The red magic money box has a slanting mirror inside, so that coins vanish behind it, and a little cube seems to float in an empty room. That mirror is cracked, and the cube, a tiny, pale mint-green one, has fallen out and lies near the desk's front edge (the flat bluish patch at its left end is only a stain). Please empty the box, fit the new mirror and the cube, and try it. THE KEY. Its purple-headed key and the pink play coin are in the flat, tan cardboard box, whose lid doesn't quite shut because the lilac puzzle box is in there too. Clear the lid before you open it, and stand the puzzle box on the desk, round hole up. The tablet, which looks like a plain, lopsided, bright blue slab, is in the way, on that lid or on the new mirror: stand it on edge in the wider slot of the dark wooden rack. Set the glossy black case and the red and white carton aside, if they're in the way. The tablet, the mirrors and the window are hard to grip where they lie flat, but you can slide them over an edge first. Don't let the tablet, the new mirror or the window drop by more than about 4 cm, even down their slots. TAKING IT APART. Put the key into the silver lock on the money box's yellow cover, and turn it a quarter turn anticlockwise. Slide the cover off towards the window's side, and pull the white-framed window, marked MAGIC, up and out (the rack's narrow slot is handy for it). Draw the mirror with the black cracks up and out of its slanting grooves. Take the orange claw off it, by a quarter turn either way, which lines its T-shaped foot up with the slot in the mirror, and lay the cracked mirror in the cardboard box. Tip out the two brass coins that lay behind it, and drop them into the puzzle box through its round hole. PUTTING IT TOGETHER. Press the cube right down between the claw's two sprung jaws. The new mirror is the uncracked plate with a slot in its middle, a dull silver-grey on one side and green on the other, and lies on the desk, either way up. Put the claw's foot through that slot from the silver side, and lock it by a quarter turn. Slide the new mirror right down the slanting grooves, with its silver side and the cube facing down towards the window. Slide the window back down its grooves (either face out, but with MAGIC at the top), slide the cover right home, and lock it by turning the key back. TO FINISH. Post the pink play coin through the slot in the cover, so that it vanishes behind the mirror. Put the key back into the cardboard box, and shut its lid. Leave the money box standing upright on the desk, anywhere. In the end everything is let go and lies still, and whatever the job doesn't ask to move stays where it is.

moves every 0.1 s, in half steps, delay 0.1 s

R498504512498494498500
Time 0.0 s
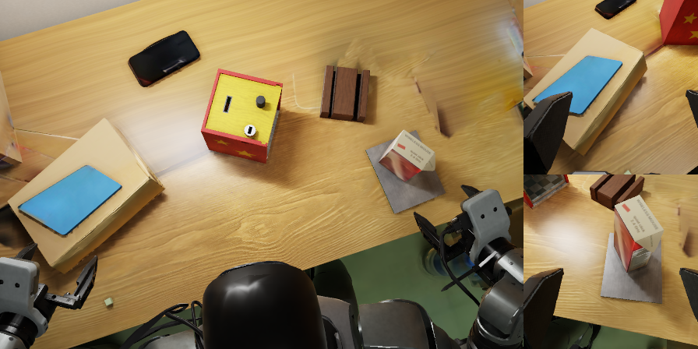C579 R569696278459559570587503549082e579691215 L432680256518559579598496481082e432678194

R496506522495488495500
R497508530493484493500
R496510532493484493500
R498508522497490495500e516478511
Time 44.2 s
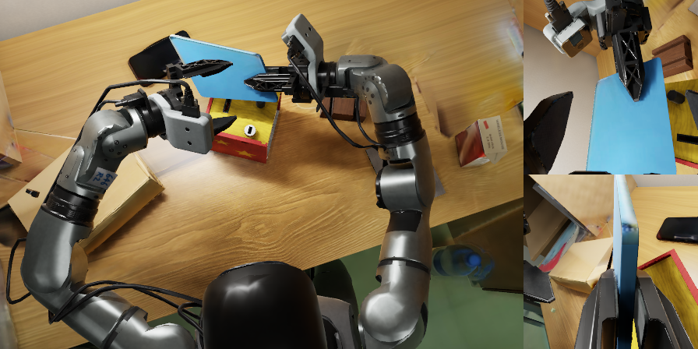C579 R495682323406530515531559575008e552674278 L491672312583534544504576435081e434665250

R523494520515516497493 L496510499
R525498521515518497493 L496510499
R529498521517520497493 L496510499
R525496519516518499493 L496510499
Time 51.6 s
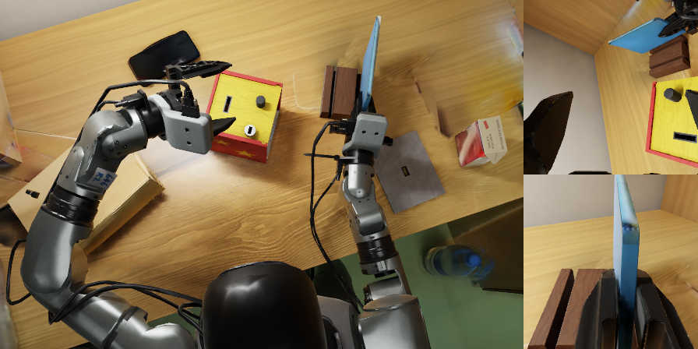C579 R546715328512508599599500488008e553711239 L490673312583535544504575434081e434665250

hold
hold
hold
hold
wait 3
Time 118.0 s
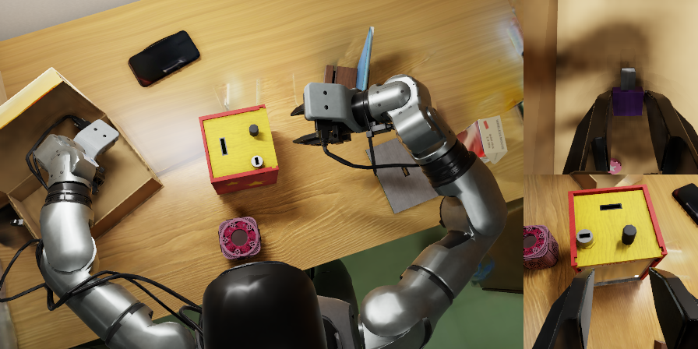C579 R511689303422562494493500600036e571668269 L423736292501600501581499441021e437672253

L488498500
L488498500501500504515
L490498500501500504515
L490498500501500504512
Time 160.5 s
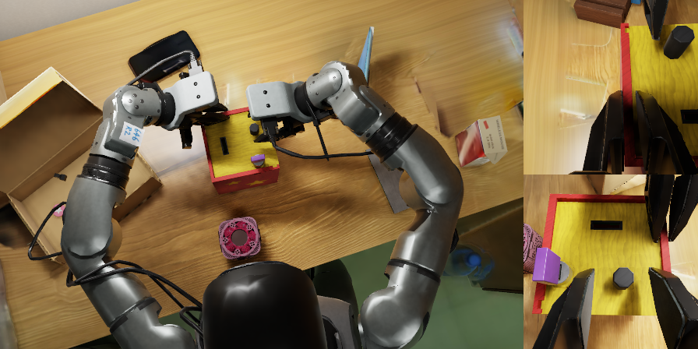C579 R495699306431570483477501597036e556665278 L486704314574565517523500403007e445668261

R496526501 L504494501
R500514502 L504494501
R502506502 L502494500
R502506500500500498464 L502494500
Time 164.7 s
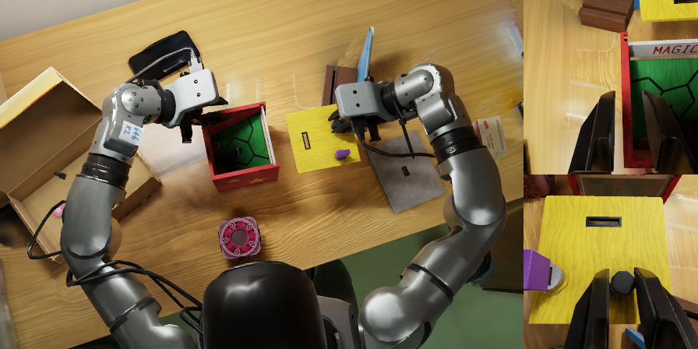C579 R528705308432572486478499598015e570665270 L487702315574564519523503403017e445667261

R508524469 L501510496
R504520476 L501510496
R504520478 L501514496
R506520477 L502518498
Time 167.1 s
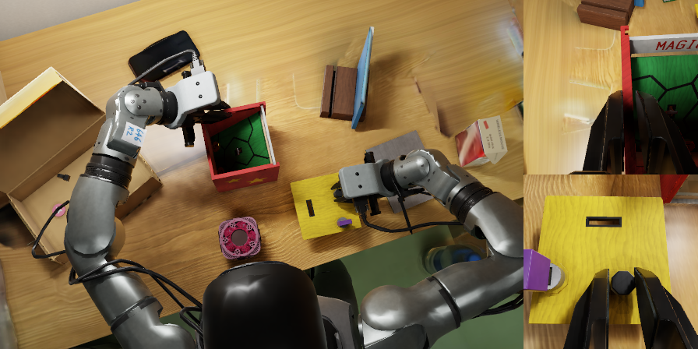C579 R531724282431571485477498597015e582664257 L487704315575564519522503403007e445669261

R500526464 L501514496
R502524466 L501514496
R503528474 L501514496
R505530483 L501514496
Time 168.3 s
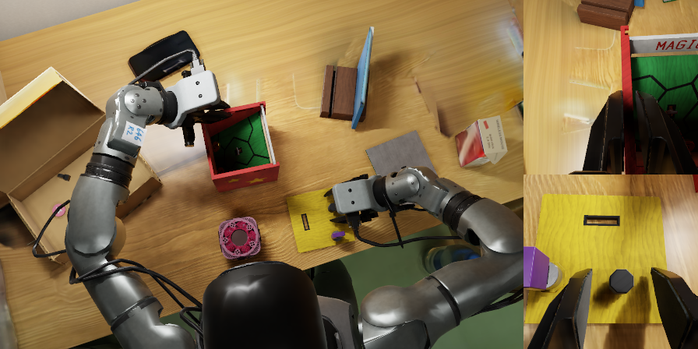C579 R530733278431571485477498597040e581668257 L487704315575564519522502403007e446669261

R508508489 L501512496
R512496488 L501512496
R518486491 L501512496
R518476491 L501512496
R514474492 L501512496
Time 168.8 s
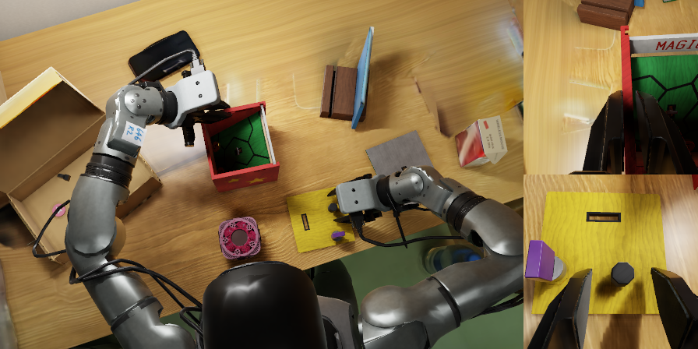C579 R532730278432571485477499597040e582666256 L487704315575564519522502403007e446669261

R514472492 L501512496
R514474490 L501512496
R514478492 L501512496
R503484496503494496500 L501512496
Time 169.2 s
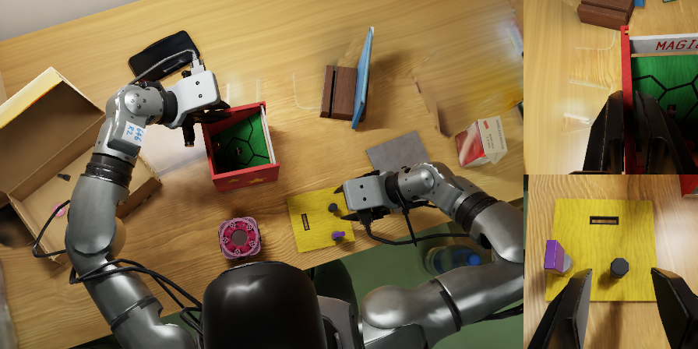C579 R534726278432571485477499597040e583663254 L487704315575564519522502403007e446669261

R496486501509488494500 L501512496
R495490503512486490500 L501512496
R500496502510486490500 L501512496
R500496502508488489500 L501512496
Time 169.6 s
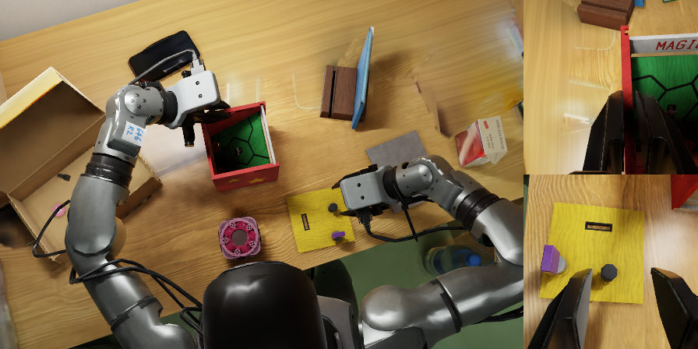C579 R532722280434574486471492595040e583661254 L487704315575564519522502403007e446669261

R500498502508488491500 L501512496
R498498500506488491500 L499512496
R498498500506490491500 L499512496
R498498500505492493500 L501512496
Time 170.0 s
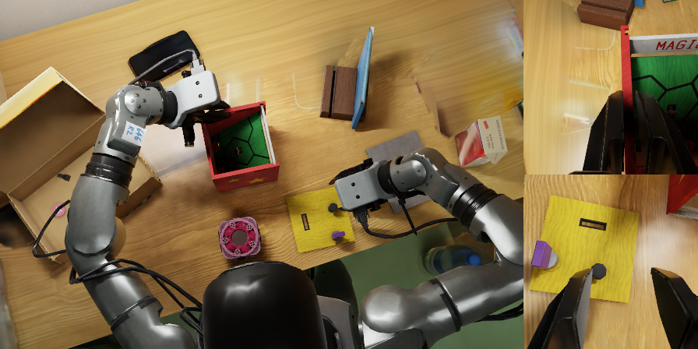C579 R531720282439578486463487592040e582660255 L487704315575564519523502403007e446669261

R498500498505492495500 L501512496
R500502498503494494500 L499512496
R500502498503494494500 L499512496
R500502498503494494500 L501512496
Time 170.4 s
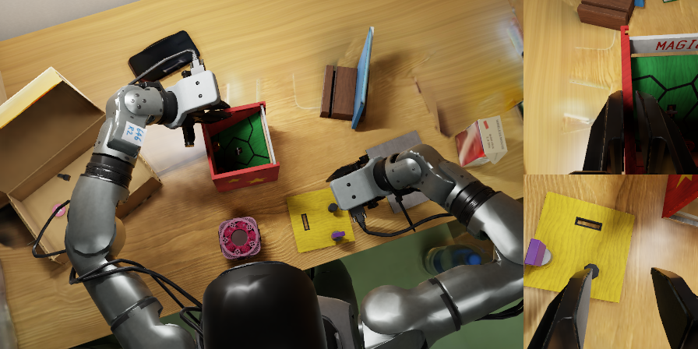C579 R530719283441580487459484590040e582660256 L487704315575564519523502403007e446669261

R500500498503494494500 L499512496
R500500498503494494500 L499512496
R500500498503494494500 L499512496
R500502498503494494500 L499512496
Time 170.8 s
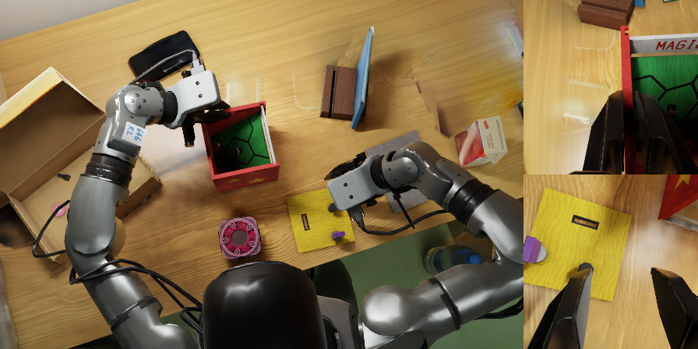C579 R530718283444582488455482587040e581659256 L487704315575564519523502403007e446669261

R500502498503494494500 L501512496
R500502498503494494500 L499512496
R500500500503494494500 L498512498
R500500500503494494500 L501512496
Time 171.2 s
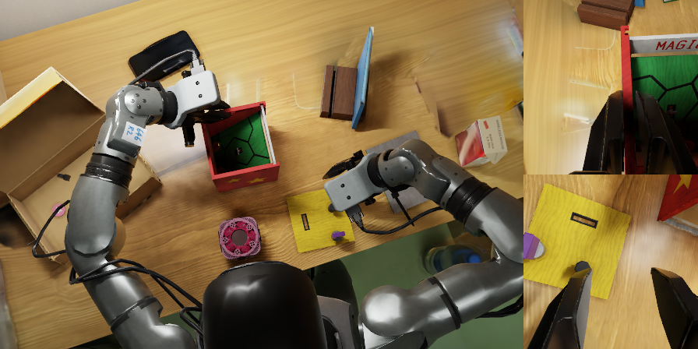C579 R529717284446583488451480585040e581659257 L487704315575564519523502403007e446669261

R500502498501494496500 L499512496
R503504496 L501512496
R503504496 L501512496
R505504497 L499512496
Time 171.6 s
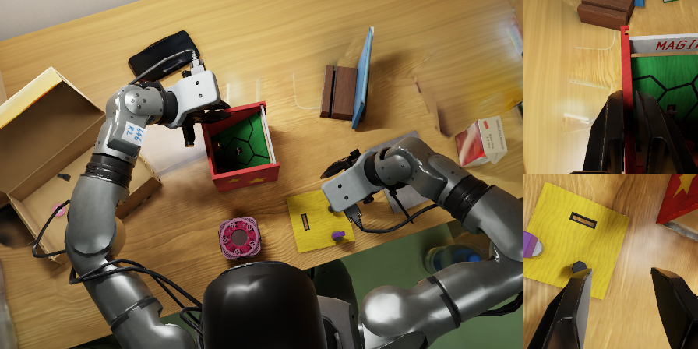C579 R528717284447584487448480583040e581659258 L487704315575564519523502403007e446669261

R505506497 L501512496
R505506497 L499512496
R505506497 L498512498
R505506495 L499512496
R505506497 L499512496
R505506495 L501512496
R505506497 L499512496
R505506495 L499512496
R505506495 L501512496
R505506495 L499512496
R505506497 L499512496
R507506497 L499512496
R505504497 L499512496
R505504497 L499512496
R505504497 L499512496
R505504497 L499512496
R505504497 L499512496
R505504497 L498512498
R505504497 L499512496
R505504497 L499512496
R505504497 L501512496
R505504497 L499512496
R500502500503494494500e500500502 L499512496
R488494508517476485500e491500515 L501512496
R472480519537456474500e481500529 L499512496
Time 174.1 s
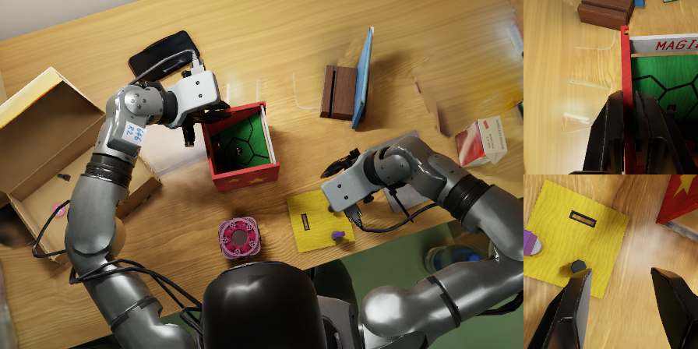C579 R528717285450586488443479580040e579659259 L487704315575564519523502403007e446669261

R463464534553448467500e473496536 L498512498
R466458543557454467500e472494534 L499512496
R477464537545470476500e479494525 L499512496
R492482521524486488500e490498510 L501512496
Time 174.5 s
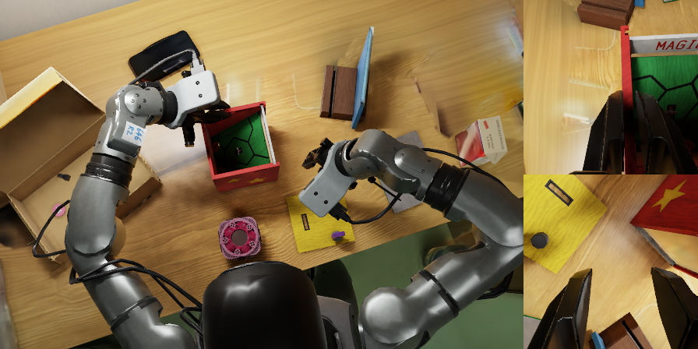C579 R521710290465594501421470554040e576659264 L487704315575564519523502403007e446669261

R501496508509496495500 L499512496
L499512496
L501512496
L498512498
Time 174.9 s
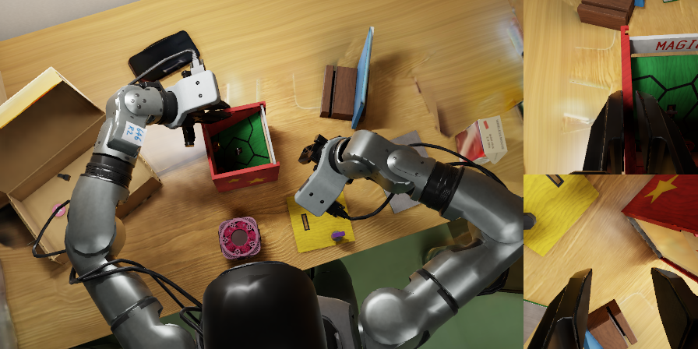C579 R520709292468595507418469549040e575658265 L487704315575564519523502403007e446669261

L499512496
L501512496
L501512496
L499512496
L499512496
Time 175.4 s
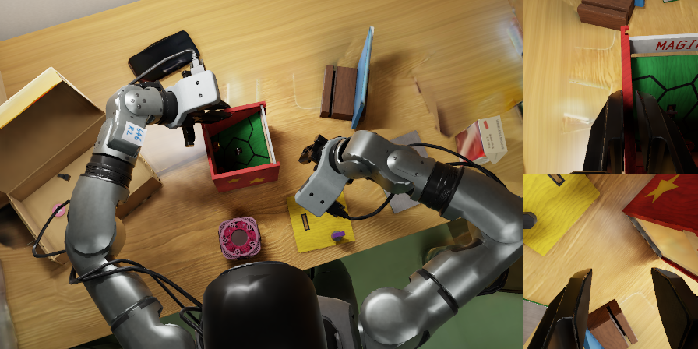C579 R520709292469595507418469549040e575658265 L487704315575564519523502403007e446669261

L499512496
R493494505509492494492 L499512496
R486486512521484487492 L499512496
R479482517527478483495 L499512496
R480484519529478483500 L499512496
R480486519529478483500 L499512496
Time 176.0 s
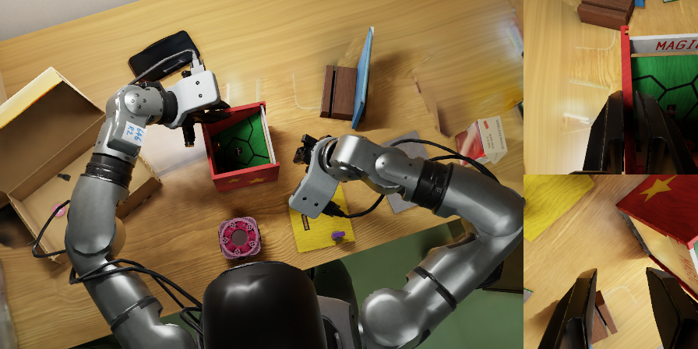C579 R517707294475595516410471533032e571658268 L487704315575564519523502403007e446669261

R480484519529478483500 L499512496
R480486519529478483500 L498512498
R483488517527480483500 L498512498
R489492514521488487500 L499512496
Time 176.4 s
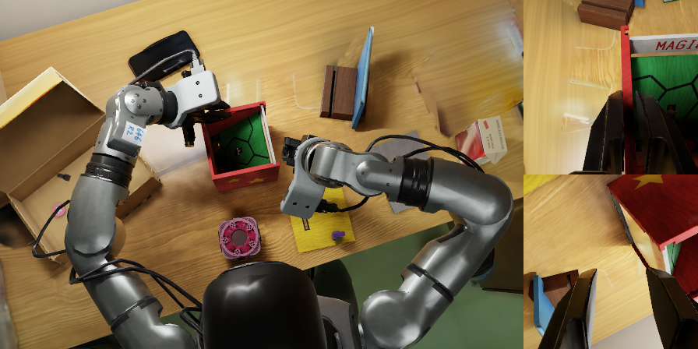C579 R513704296481594529404476515032e567657271 L487704315575564519523502403007e446669261

R490492512520488489500 L501512496
R488492512520488489500 L501512496
R486490512521486487500 L499512496
R488492512518488489500 L501512496
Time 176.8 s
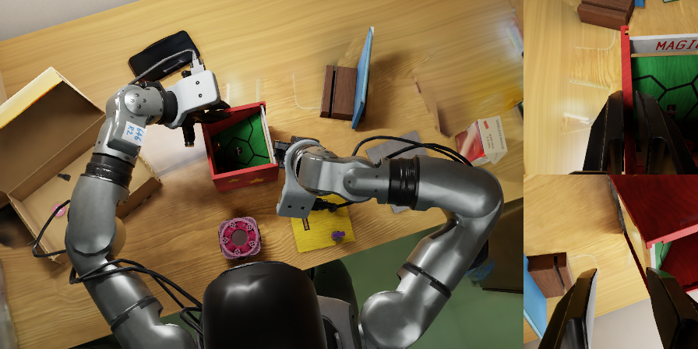C579 R511703298483592537402480506032e564657273 L487704315575564519523502403007e446669261

R488492512518488489500 L499512496
R488492510518488491500e483482505 L499512496
R490492508516488491500e483480503 L501512496
R492496509514492492495 L499512496
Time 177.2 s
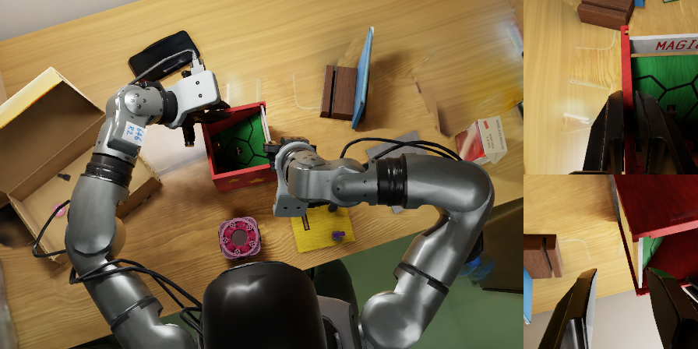C579 R508702299486588545401486496032e561655275 L487704315575564519523502403007e446669261

R493500507512492492495 L499512496
R490496508513492494500 L499512496
R492494509511494494500 L499512496
R493494507511494494500 L499512496
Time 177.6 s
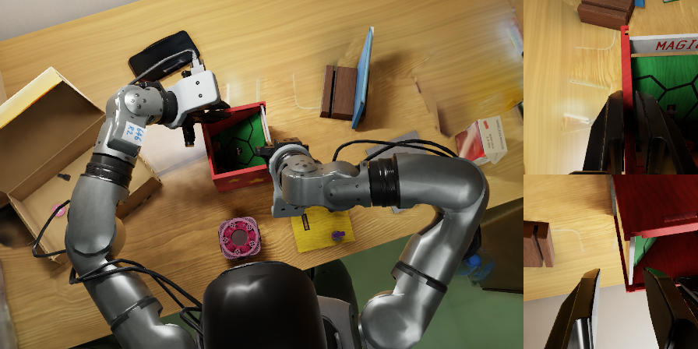C579 R506702300486586549401490490028e559654275 L487704315575564519523502403007e446669261

R493494507511494494500 L499512496
R497494508509496497500e492482499 L499512496
R497494508509496497500e490480498 L499512496
R497498506509496495500 L499512496
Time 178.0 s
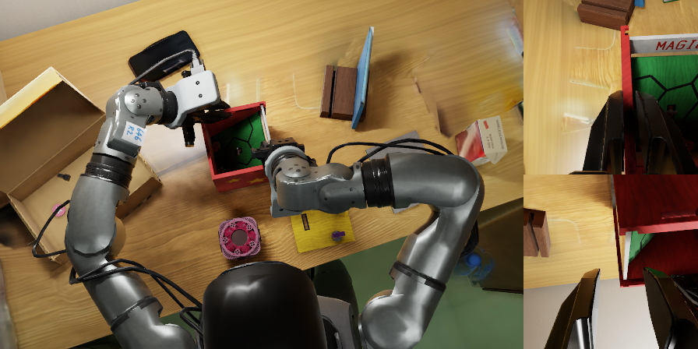C579 R505701301487583554401494485028e557653276 L487704315575564519523502403007e446669261

R495502503507494493500 L499512496
R493496507509492495500 L499512496
R492494509511494496500 L498512498
R492494509511494494500 L499512496
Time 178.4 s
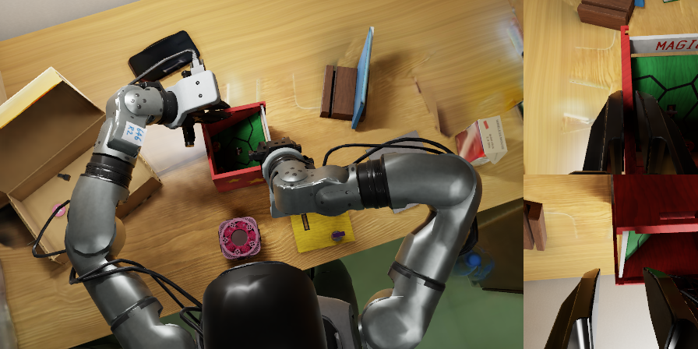C579 R504701301487582556402497481028e556651276 L487704315575564519523502403007e446669261

R492494509511494496500 L499512496
R499494508509498497500 L501512496
R501496506e494488499 L499512496
R499496504e494488497 L499512496
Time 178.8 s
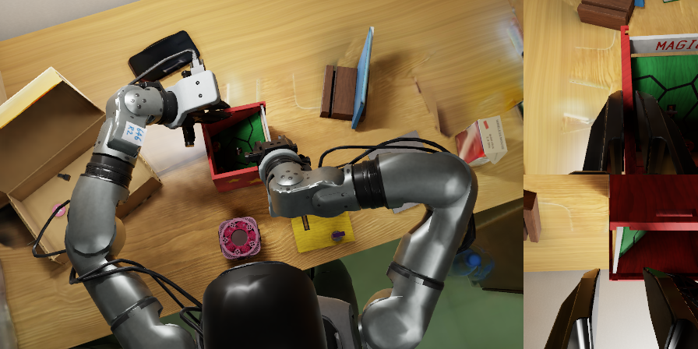C579 R503701301486580559402500478028e554651277 L487704315575564519523502403007e446669261

L501512496
L499512496
L499512496
L499512496
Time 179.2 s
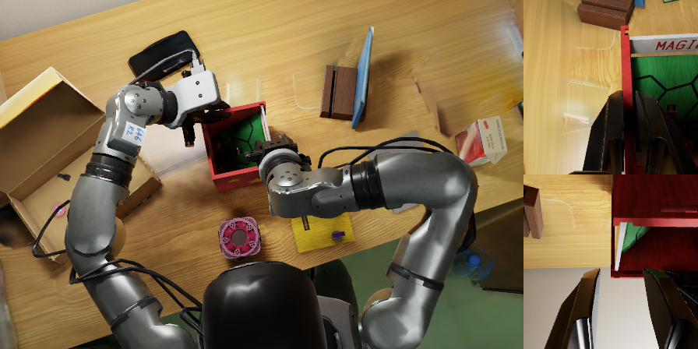C579 R504701302487579560402501478028e554650276 L487704315575564519523502403007e446669261

L499512496
R499510506 L499512496
R499522508500498500500 L499512496
R500530510 L499512496
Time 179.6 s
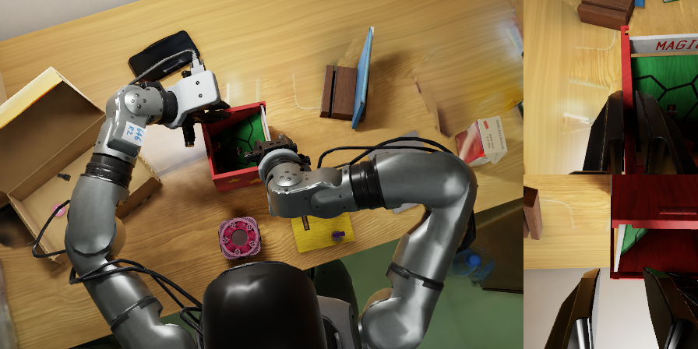C579 R503702302487579560402501478028e554650277 L487704315575564519523502403007e446669261

R500522510 L498512498
R500520510 L499512496
R500522510500500500500 L499512496
R500526510 L501512496
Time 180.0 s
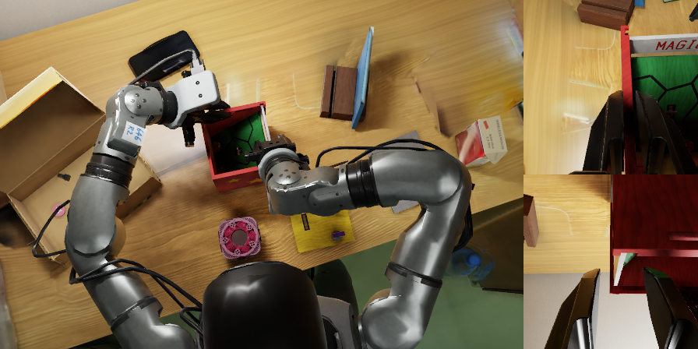C579 R503706303487579559403500477028e553653277 L487704315575564519523502403007e446669261

R500526510 L499512496
R501518508 L499512496
R501506506 L501512496
R502500502502500500472 L499512496
